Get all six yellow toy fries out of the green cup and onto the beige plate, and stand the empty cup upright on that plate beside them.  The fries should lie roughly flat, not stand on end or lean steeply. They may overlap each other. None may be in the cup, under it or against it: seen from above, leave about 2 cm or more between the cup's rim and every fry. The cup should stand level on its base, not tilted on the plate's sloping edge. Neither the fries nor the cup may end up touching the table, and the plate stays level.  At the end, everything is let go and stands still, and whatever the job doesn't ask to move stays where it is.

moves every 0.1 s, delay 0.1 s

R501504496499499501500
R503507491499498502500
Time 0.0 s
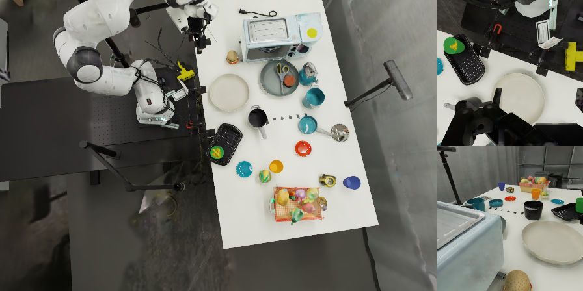C580 R476752401489594468455524586087e385686356

R507516480497496505500
R511525470495495507500
R511523471495495507500
R513527469495495507500
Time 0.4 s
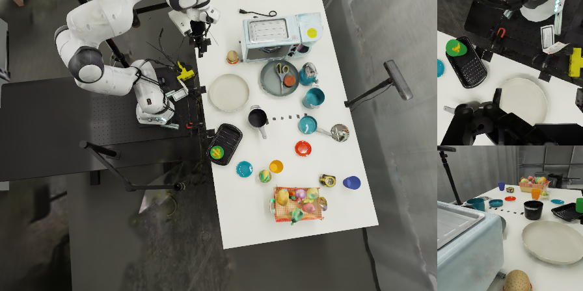C580 R476756396486592464451525584087e386685356

R515528467495494507500
R516531463495493508500
R517533460495492508500
R517534459494492509500
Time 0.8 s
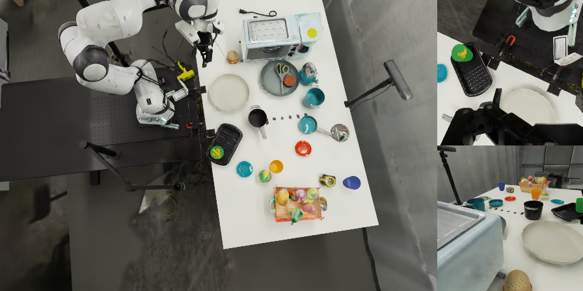C580 R479764388480589458445525580087e391683357

R517533460494492509500
R516533460494492509500
R517533461495492509500
R516533461495492509500
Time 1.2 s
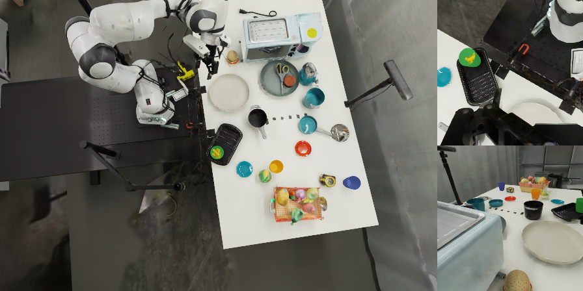C580 R483773376475583451437524574087e398681359

R516534460495492509500
R516534460494492509500
R516533460494493509500
R516533460495493509500
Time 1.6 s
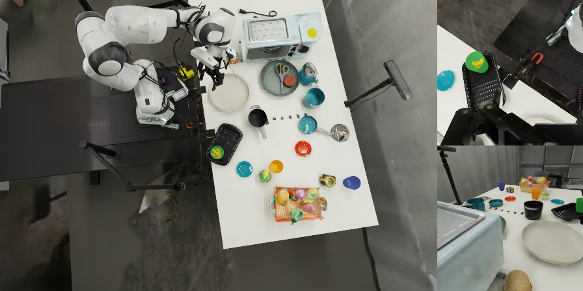C580 R487782365471577444430523568087e407679361

R516534460495492509500
R515534461495492509500
R515534461495492510500
R515534461495493510500
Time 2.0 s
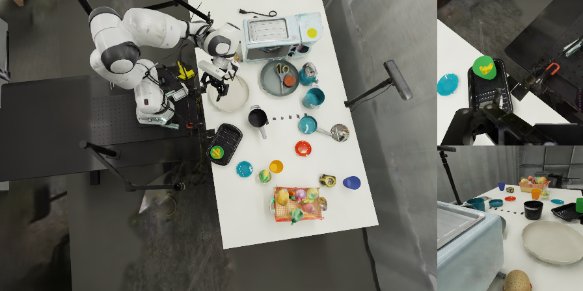C580 R491791354468571437424520561087e418678363

R515533461495493510500
R516534461495493510500
R516533461495493510500
R517533462495493510500
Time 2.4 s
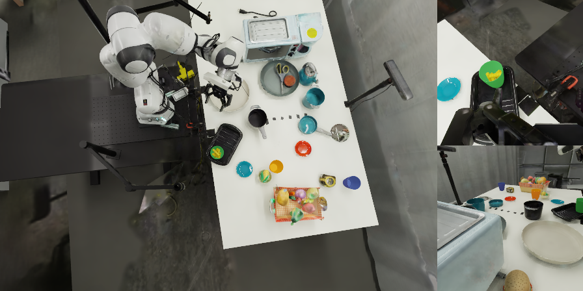C580 R494800343465563430418516555087e431679364

R519533463495493510500
R520533463495493510500
R520533463495493510500
R520534462495493509500
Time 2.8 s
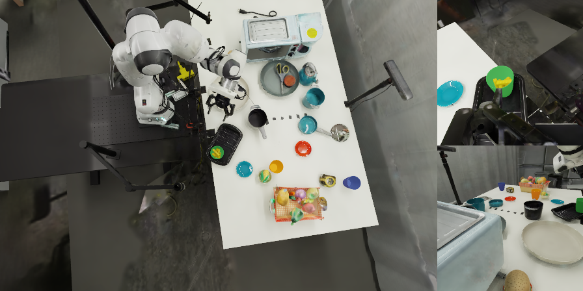C580 R497809332465554424413511548087e445682364

R519535462495493509500
R519534463496494509500
R516537465496495508500
R514539467497496507500
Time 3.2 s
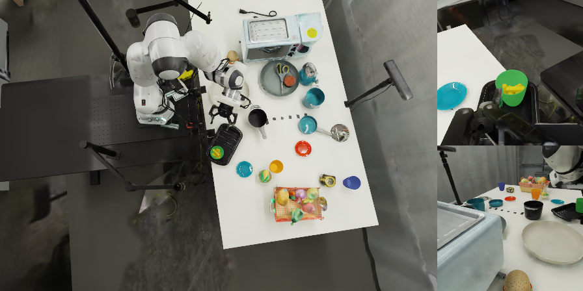C580 R501818321466546418409505541087e458688363

R512539470497496506500
R509530478498498503500
R507527483
R506523486500499499500
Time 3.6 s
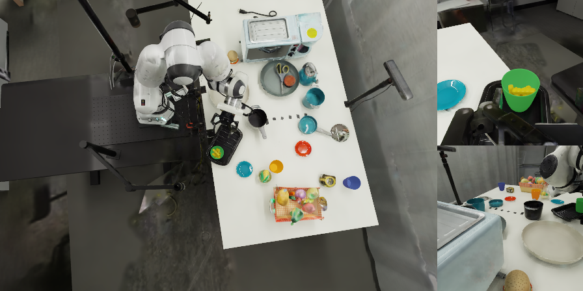C580 R503828313465541415407499538087e470695361

R505521487
R503519488
R502516489
R502514490500500498500
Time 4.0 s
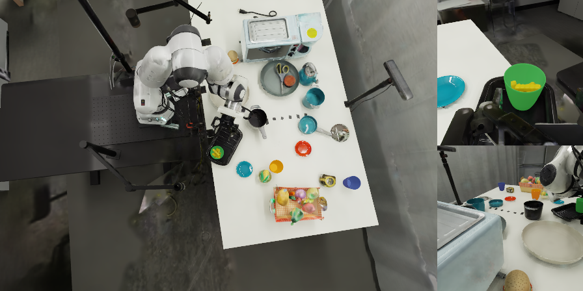C580 R503834311466540415407498537087e474698360

R502512491
R502512492
R502512493
R502512492
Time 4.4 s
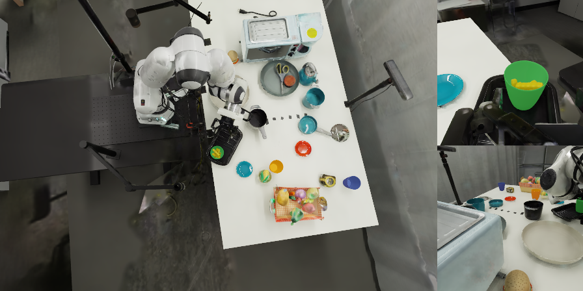C580 R503837309466539415407498537087e477701360

R502509493
R503507494
R503504495
R503503496
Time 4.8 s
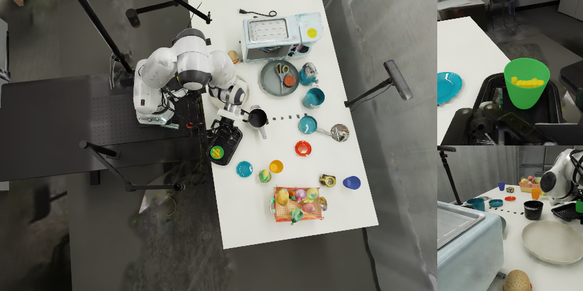C580 R503839309466539415407498537087e478702360

R503503496
R502503496
R501502496
R500501497
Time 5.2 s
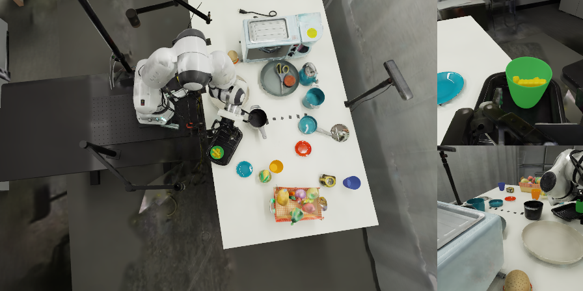C580 R504839308466540415407499537087e478702359

hold
hold
hold
hold
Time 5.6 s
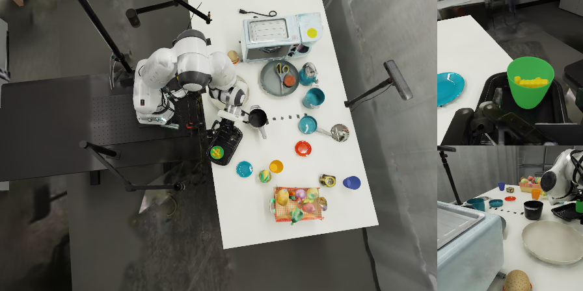C580 R504839307466541415407500537087e478702359

R499504494
R498509488
R495517477
R492522471
R492520474
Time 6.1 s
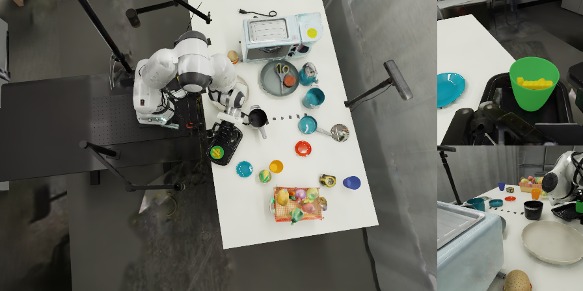C580 R503842304467541415407501536087e479703358

R492518477
R494515481
R496512484
R497510486
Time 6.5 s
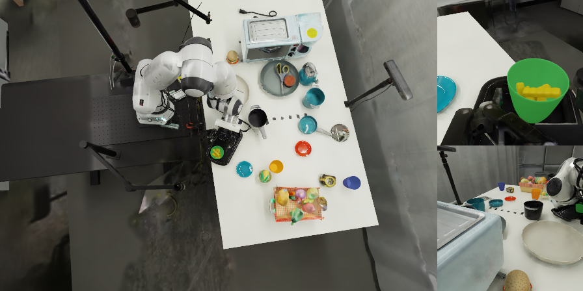C580 R500847297466541415407500537087e482706354

R498508488
R499507490
R499506491
R499506491
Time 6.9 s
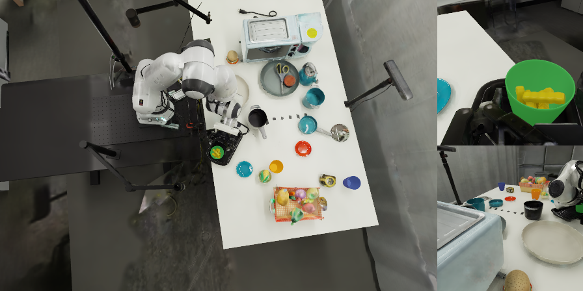C580 R498849293467541415407500537087e483708353

R499506490
R499505491
R500504493
R501503496
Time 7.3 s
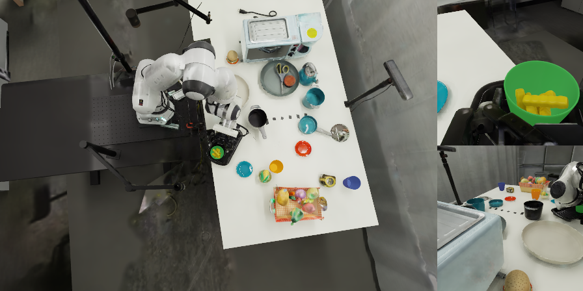C580 R497850291467541415407500537087e484709352

R502502497
R503501498
R502501498
R501500498
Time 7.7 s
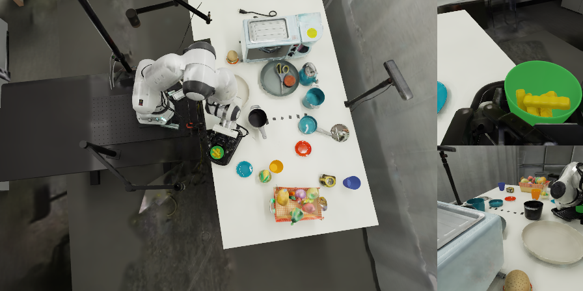C580 R497851291467541415407500537087e484709352

R500500499
hold
hold
hold
R500499500500500501460
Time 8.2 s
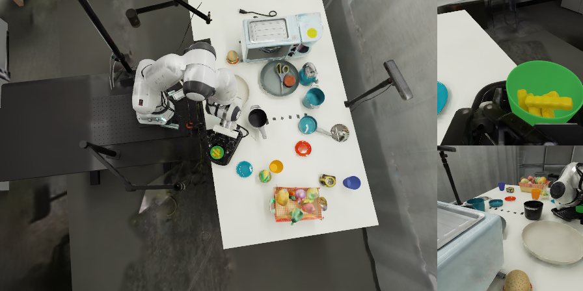C580 R498851290466541415407500537087e484709352

R500499500500500501460
R500499500500500501460
R500500500500500501460
R500500501500500501460
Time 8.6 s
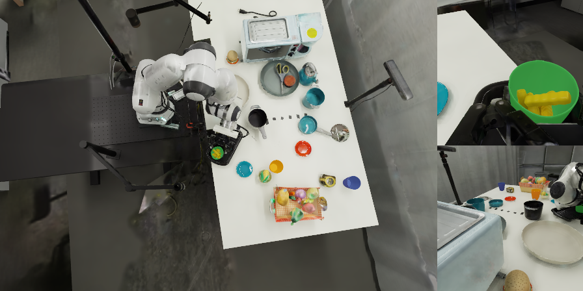C580 R498851290466541415407500537068e484709352

R499500501500500501460
R499500501500500501460
R499500501500500501460
hold
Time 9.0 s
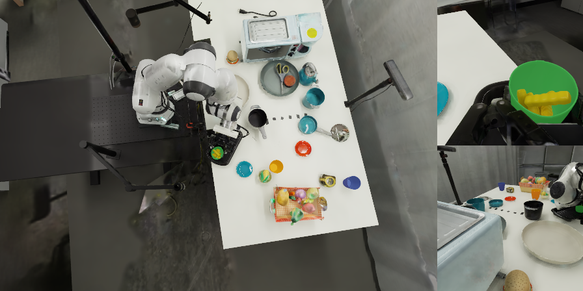C580 R498851290466540415407501537067e484709352

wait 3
R499496501
R499491501
R500479506501498500490
R501466511502497498490
R503456526504493496490
R504449540505490494490
R503455550506488493490
R502464555507487492490
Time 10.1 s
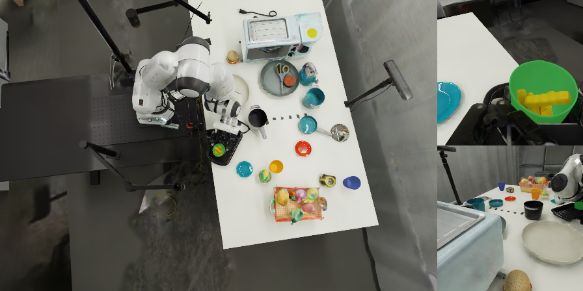C580 R501843295472544415406504533067e478702354

R499473552506488492490
R498481550506489492490
R499485550505489491490
R500488549505490491490
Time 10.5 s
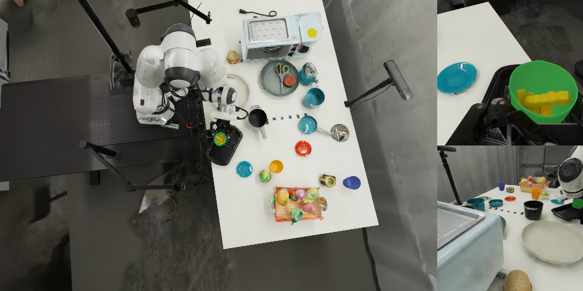C580 R503838310485551415403509522067e468693359

R501489550505489491490
R502489550505489491490
R502488549505490491490
R503488549505490490490
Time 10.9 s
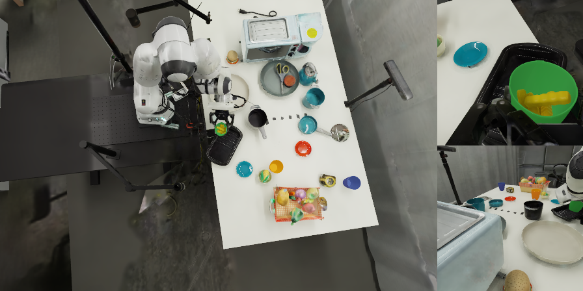C580 R506838325498556417402515513067e463690363

R503489549505490490490
R502490548505490490490
R502491548504490490490
R503493548504489490490
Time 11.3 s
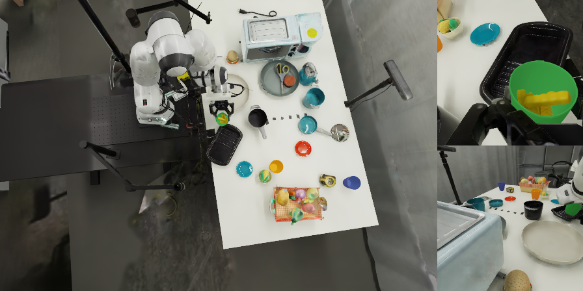C580 R508837340510560421403523505067e460688367

R503494547505489491490
R503497547505490491490
R503498547505490491490
R504499546505490491490
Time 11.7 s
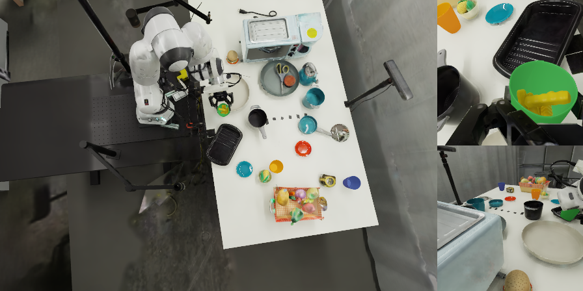C580 R511838354523563426405530496067e458688371

R504504547505490490490
R504508546505490491490
R504512543505491492490
R503511533503493494490
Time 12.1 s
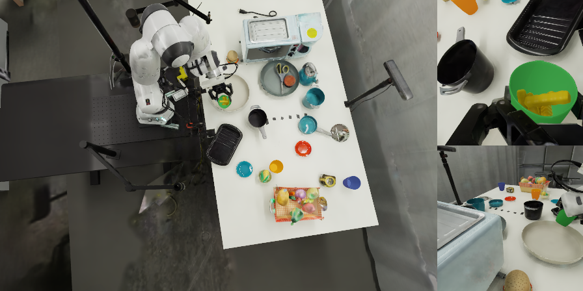C580 R513839367536564432409539489067e458689374

R504512528503495495490
R504512524503495495490
R504511523502496495490
R503510521502496496490
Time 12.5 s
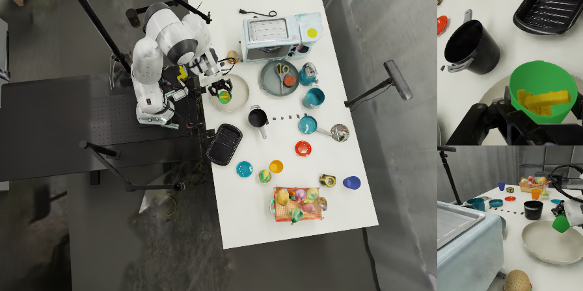C580 R514842375543564436411544485067e460691377

R502508519501497496490
R502506516501497496490
R502505514500497496490
R502504512500497496490
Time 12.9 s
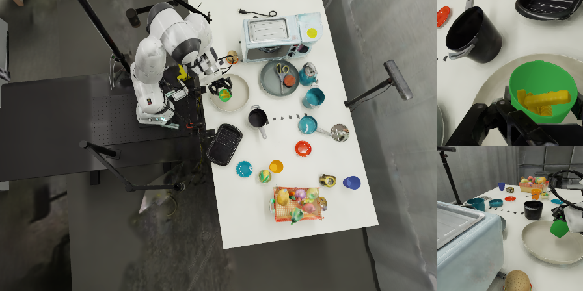C580 R514846379546565439413546483067e463693379

R502503512500497496490
R502502511499498496490
R502501509499498497490
R502499506499499497490
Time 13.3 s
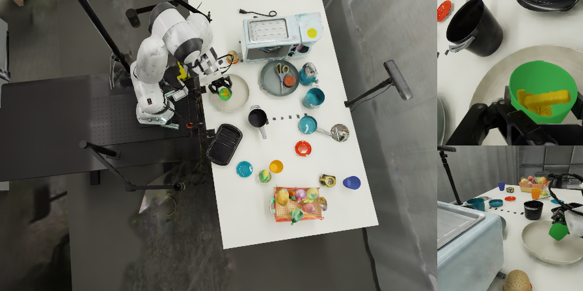C580 R515848382548565441414547482067e464694380

R502497504498499497490
R501496503498499497490
R501496503498499497490
R501496503498499497490
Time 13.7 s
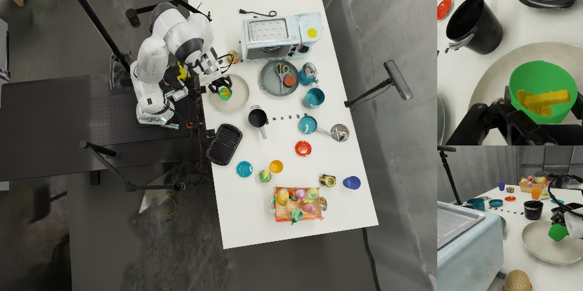C580 R515848382548565442414548482067e465695380

R500497503498499497490
R500498502
hold
hold
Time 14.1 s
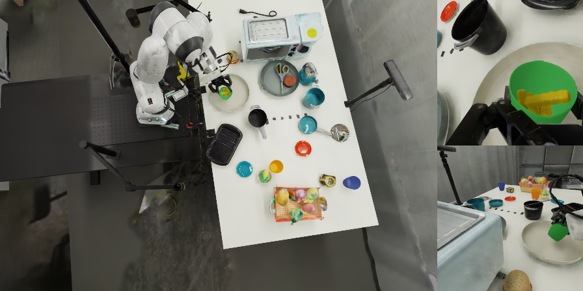C580 R515847383550563441415549481067e465695381

hold
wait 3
R501500498504505497490
R502500496508510493490
R501500496516520483490
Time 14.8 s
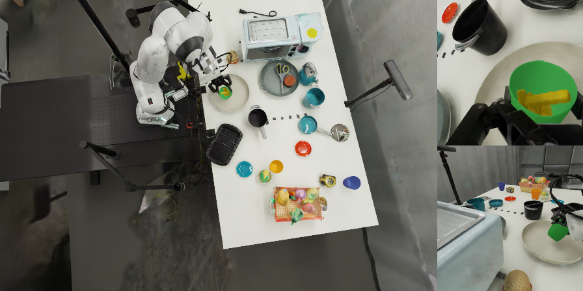C580 R515847383551563441416552483067e465695382

R501500496523528475490
R500500496530537468490
R500500496534541463490
R500500496533541463490
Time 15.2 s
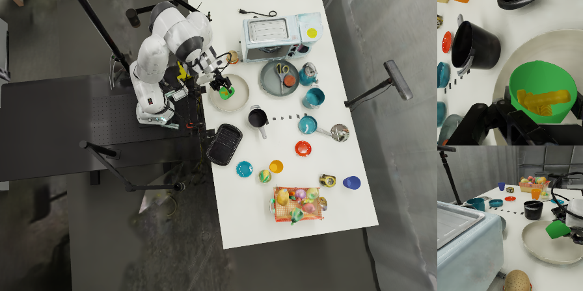C580 R515847383551563441434572520067e465695382

R500500496532540465490
R500502495526533471490
R500504495521526477490
R500506496517522481490
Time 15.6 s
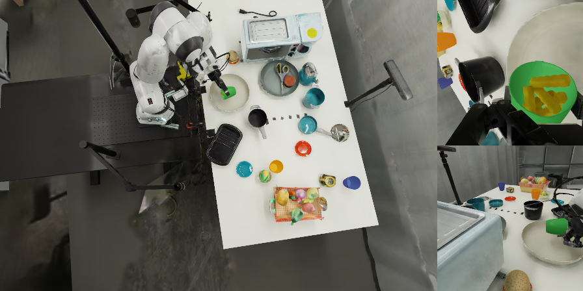C580 R515847383551563442477575561067e465695382

R501507498515520483490
R502507503514518485490
R503507507513517486490
R504506511512516487490
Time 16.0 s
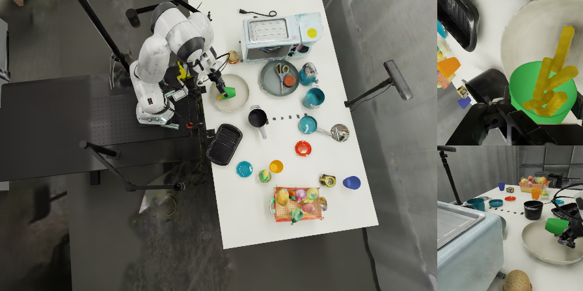C580 R516848384551563442504566575067e466696382

R504505514512515487490
R503504517511515487490
R501502518511516488490
R501502518511516488490
